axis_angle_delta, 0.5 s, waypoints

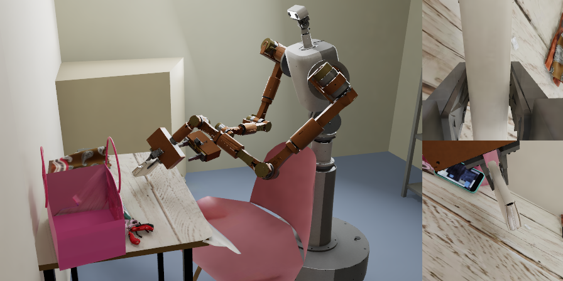R 692 120 115, 81 58 -5, 55 -75 37, 84. L 848 213 107, 69 -18 -70, 52 -54 66, 17. Base. Camera 788 1921 829, -11 -93 -34, -99 12 0

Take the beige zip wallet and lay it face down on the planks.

right position: 0.0 -0.2 -0.4; rotation: -0.64 0.71 -0.30 0.5; gripper: 8.4
left position: 2.6 1.0 -1.3; rotation: -0.98 -0.18 0.07 6.6; gripper: 0.4
base: 0.0 0.0 0.0
